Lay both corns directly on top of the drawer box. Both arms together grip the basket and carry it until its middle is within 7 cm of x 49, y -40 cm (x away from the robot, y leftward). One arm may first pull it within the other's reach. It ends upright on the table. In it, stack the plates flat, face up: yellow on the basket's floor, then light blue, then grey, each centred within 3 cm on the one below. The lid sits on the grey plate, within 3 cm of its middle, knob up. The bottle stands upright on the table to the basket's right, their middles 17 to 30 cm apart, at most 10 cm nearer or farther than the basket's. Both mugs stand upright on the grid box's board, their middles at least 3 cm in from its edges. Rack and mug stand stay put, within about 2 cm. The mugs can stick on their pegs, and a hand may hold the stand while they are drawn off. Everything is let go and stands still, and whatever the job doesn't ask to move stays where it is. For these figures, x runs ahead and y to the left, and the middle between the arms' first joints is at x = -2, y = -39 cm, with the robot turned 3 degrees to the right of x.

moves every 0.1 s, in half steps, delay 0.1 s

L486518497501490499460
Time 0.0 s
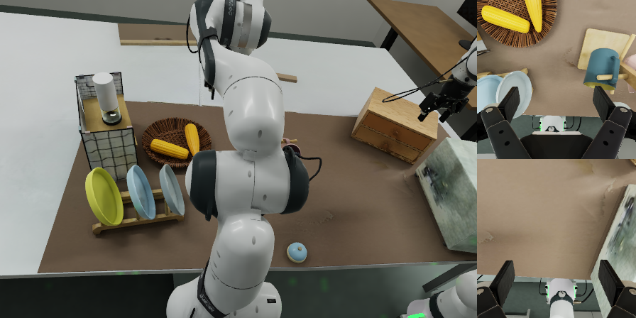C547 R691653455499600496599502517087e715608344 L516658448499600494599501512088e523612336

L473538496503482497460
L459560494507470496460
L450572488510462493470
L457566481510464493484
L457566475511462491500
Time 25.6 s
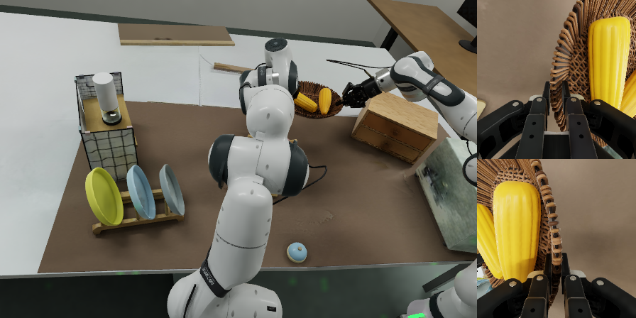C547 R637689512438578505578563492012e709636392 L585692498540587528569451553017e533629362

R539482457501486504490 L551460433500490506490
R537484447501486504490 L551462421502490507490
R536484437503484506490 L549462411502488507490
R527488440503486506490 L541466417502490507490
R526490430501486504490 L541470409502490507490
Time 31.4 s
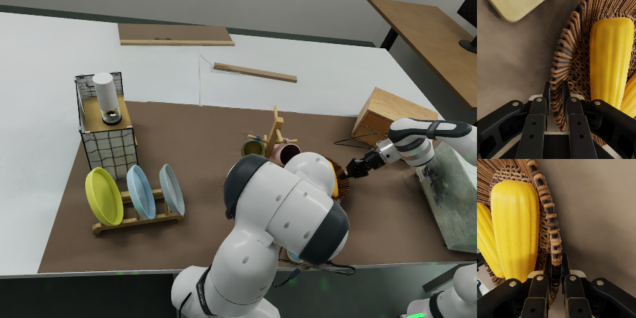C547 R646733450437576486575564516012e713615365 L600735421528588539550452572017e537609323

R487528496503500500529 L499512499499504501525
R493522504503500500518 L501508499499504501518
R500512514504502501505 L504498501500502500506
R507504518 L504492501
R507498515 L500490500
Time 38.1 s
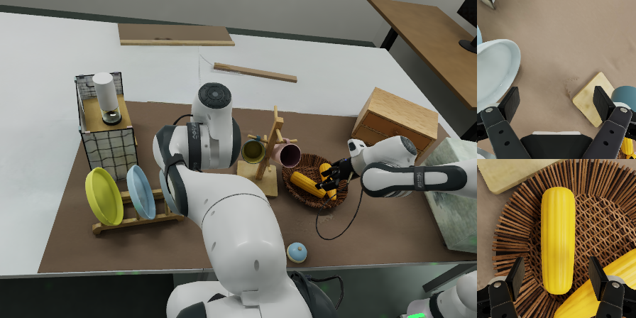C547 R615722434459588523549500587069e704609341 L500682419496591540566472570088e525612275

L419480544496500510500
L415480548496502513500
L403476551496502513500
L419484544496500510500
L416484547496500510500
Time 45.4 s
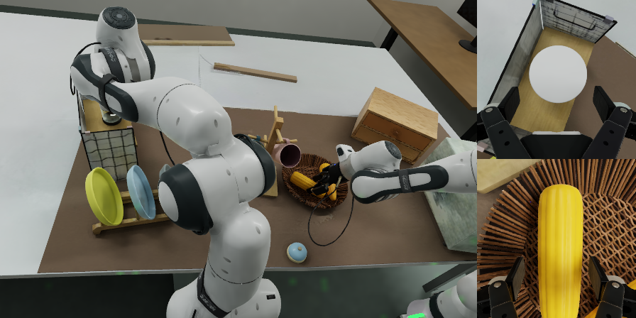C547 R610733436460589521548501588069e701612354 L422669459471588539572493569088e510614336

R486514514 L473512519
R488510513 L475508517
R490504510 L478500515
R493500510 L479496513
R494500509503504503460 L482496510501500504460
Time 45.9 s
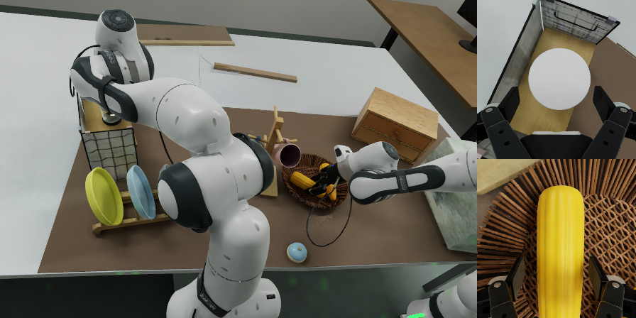C547 R610735436460589521548501588069e700613356 L420671460470587539572494569088e510614337

R494500509503504503460 L486496512503500503460
R496502507503504503460 L487498510503500503460
R494502506503502503460 L487500510503500503460
R494502506503502503460 L489502509500500503460
R494502506503502503460 L489502509500500503460
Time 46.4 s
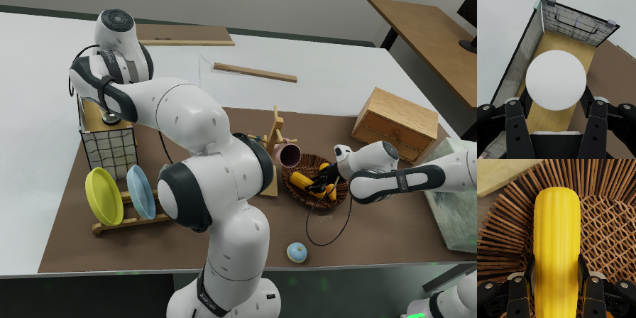C547 R609734437460589522549501587043e700613356 L420670460470587540572493569059e510614337

R496504504501502501460 L492502506500500503460
R499504501 L493502504
L496502504
hold
hold
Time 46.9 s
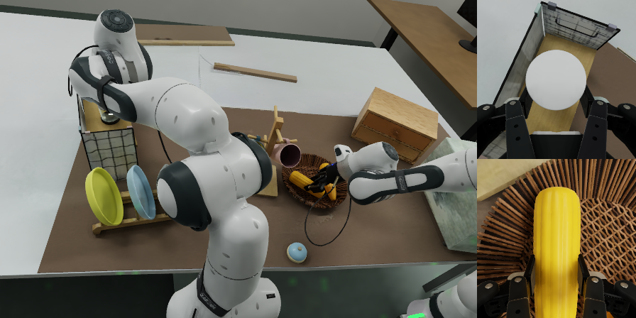C547 R609734437459588523550500587043e700613356 L419670461469586540572494569059e509615338

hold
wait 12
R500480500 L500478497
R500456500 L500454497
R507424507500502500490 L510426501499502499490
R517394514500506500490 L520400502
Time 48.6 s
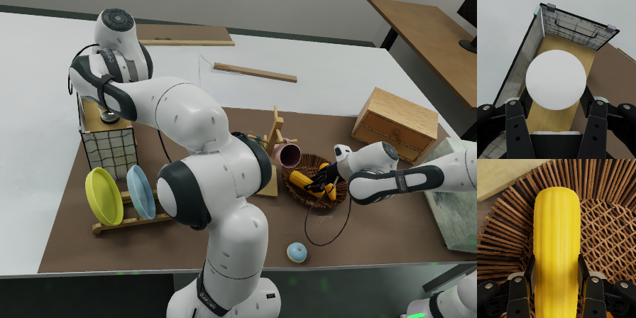C547 R609734438459588523550500587043e700613356 L419669461469586540572494569059e509615339

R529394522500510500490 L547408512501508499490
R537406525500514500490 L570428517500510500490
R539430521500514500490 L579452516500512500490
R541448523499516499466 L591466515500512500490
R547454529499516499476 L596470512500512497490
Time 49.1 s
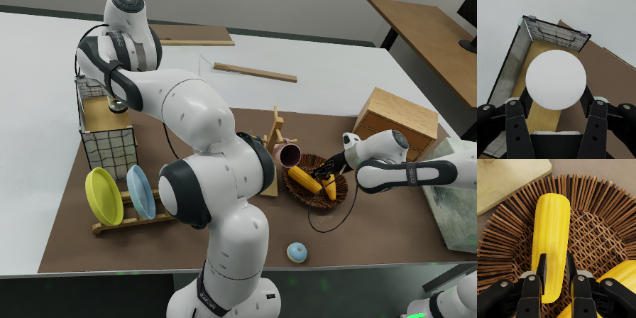C547 R613722444460588527556500583006e703611350 L428660467471586542577495564059e510615339

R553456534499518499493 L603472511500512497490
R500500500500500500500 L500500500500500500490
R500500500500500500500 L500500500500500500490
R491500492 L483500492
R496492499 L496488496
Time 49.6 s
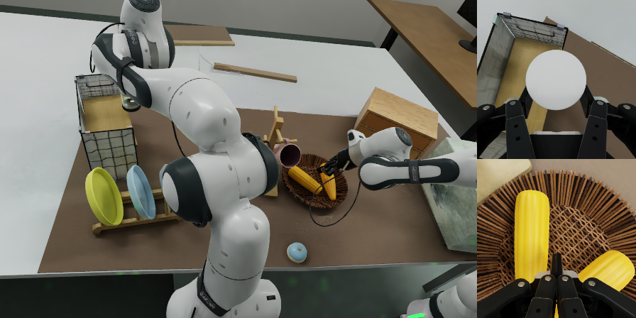C547 R617723447462588528560501580000e704611350 L435661471472587542580496560059e512615339

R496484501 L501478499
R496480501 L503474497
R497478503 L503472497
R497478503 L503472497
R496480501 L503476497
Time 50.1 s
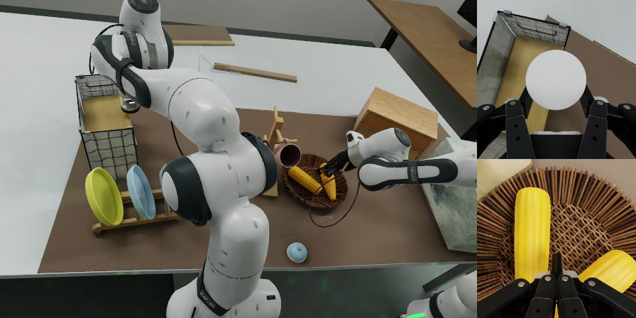C547 R617723447462588527560501580000e703611351 L435662471472587541579497561059e511615340

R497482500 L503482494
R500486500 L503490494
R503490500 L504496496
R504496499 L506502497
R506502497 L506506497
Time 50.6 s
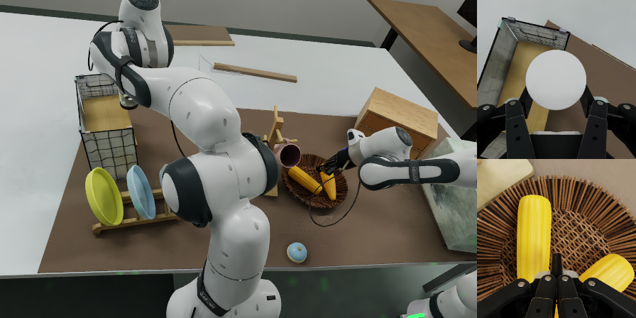C547 R616721447461588529560500580000e704611350 L434658471471586543579496561059e512615339

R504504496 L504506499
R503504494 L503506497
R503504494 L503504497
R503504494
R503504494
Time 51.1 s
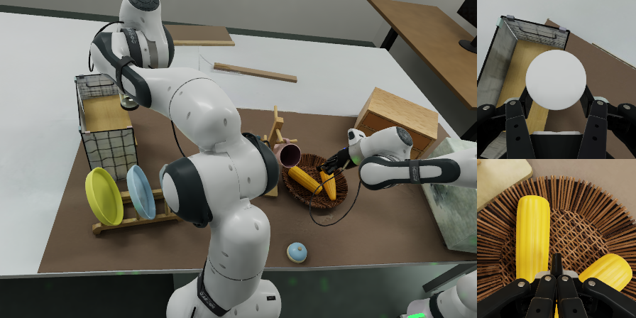C547 R616721447461588529560500580000e704611349 L435659471472586542579496561059e512615339

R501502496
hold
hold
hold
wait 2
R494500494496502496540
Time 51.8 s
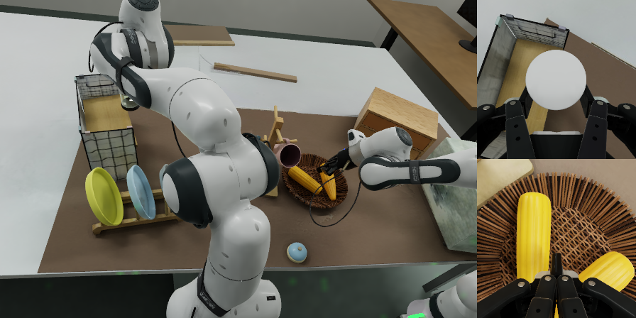C547 R616721447462588528560500580000e704610349 L435659470472586543580496560059e512614339

R487500488491502489540
R480500486487502485540
R473498488487504482540
R472498492487504482540
R470500493487504482528
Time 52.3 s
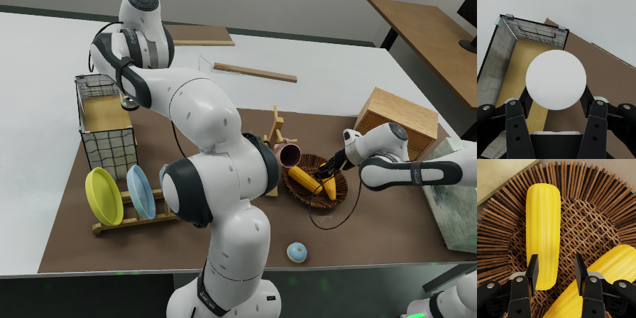C547 R615721442469592522560501580048e704610349 L435659470472586543580496560059e512614339

R469508498488504483515
R466514501488504483500
R465536508490504487500
R463556515491502489500
R466570523494502494500
